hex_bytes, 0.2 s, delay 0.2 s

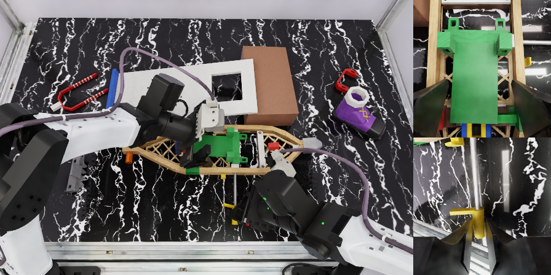R 82 700 158, -46 78 42, 84 54 -9, 16. L 17 687 320, 83 55 -2, -2 -2 -100, 83. Camera 724, 1 89 45, 100 -1 0

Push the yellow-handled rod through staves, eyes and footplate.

8027FE7FB800800800DEE800800800800800800066
